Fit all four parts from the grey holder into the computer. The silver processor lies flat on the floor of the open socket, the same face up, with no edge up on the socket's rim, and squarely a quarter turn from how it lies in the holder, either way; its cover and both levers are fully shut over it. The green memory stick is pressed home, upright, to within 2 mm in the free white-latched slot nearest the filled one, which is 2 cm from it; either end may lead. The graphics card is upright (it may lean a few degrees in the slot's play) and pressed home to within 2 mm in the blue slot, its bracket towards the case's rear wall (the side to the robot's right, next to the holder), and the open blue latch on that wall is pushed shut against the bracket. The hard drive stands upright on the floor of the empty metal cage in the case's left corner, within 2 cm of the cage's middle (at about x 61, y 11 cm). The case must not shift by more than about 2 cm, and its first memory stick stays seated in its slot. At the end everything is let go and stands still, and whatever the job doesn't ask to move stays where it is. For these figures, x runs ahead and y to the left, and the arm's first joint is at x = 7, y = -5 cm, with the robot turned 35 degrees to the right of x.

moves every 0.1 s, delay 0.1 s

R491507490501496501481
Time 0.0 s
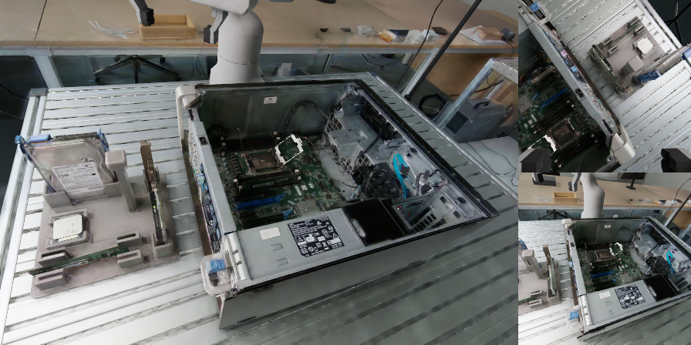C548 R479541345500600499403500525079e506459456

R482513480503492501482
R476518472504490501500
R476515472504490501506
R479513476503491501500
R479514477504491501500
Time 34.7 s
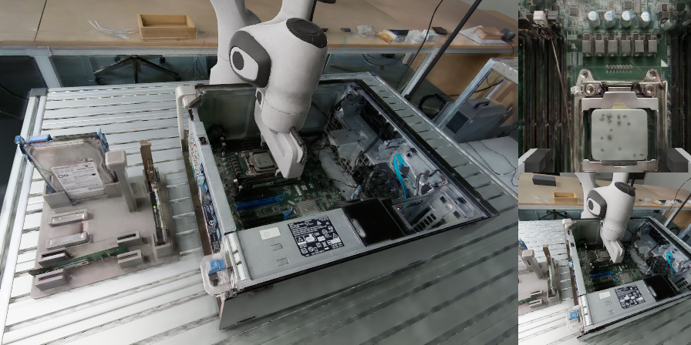C548 R524612359500600500466500594076e508460390

R500501499
hold
hold
hold
hold
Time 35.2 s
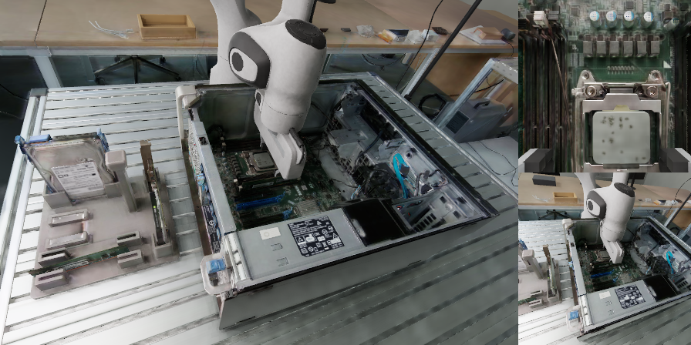C548 R524612359500600500466500594076e508460391

R502486495
R503472490
R500451483e498474581
R499439482e511477601
R500427479e513483612
R496417479e508490616
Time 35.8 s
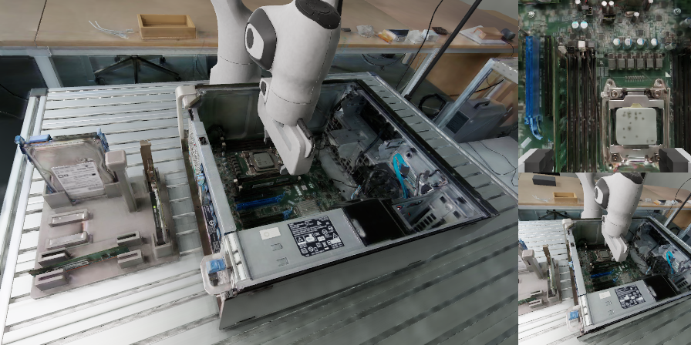C548 R525600353499600498467501594076e505455406

R486420478e503499598
R479437480
R471470480
R472481480
R474485482501499501500
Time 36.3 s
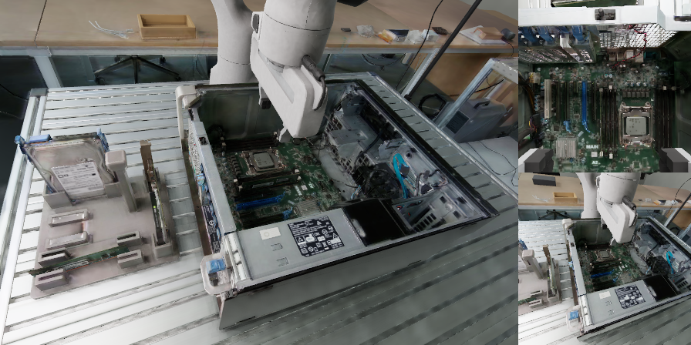C548 R516570341500600499466501594076e505453439

R472488482
R471492481501498500500
R471495480
R471497480
R470499480
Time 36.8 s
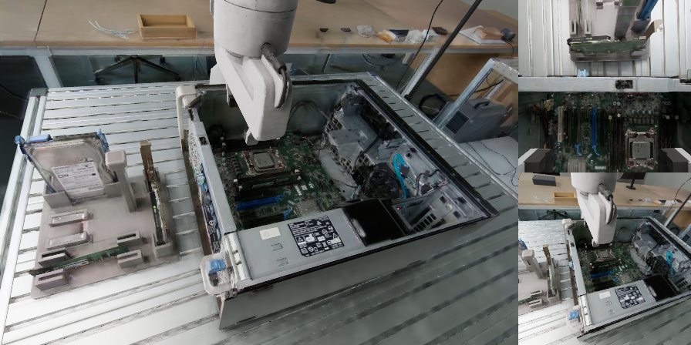C548 R502565331500600500465501594076e504452432

R470499480500498501500
R470498479
R471498480
R471499480501499500500
R470499480
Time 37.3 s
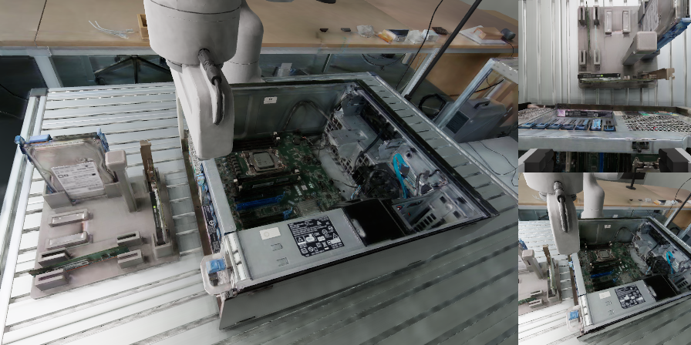C548 R487564320500600499463501593076e500452421

R470498480501498500500
R471499480
R471500480
R470501480
R471505481500498500500
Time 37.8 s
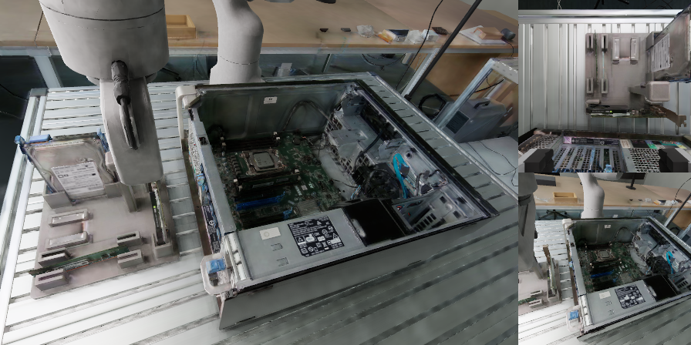C548 R472564309500600500462500592076e495453409

R472509482
R473512482
R475517483
R478522485
R481526487500498500500
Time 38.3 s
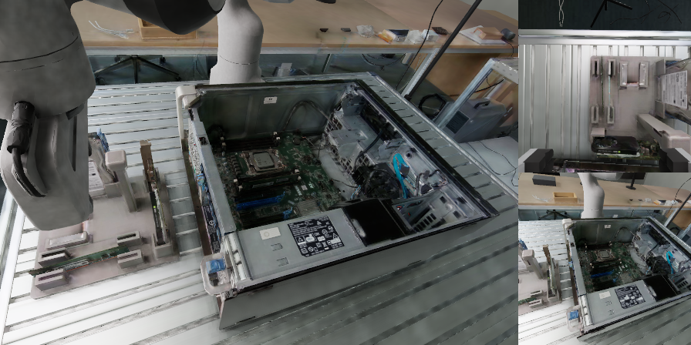C548 R458571300500600500460500592076e489457396

R485529490
R489528493
R493525496
R494519496
R496508498
